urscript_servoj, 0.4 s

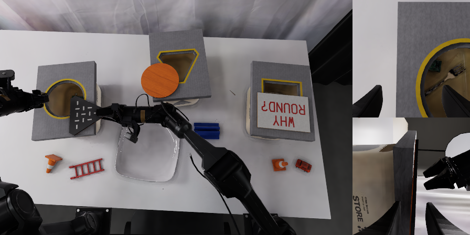R joints 37 147 -118 -71 -50 -30, 357 264 162, 0 100 -5, 0 5 100, 28. L joints 30 99 -82 -18 52 33, 394 483 203, 50 7 -87, 13 -99 0, 65. Camera 148 3 859, 29 2 -96, 4 -100 -1
servoj([0.6386, 2.5680, -2.0522, -1.2398, -0.8789, -0.5238]) # right
rq_move(183) # right
servoj([0.5167, 1.7245, -1.4388, -0.3158, 0.9118, 0.5680]) # left
rq_move(88) # left

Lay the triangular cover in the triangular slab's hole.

servoj([0.6405, 2.5625, -2.0540, -1.2428, -0.8736, -0.5192]) # right
rq_move(198) # right
rq_move(87) # left
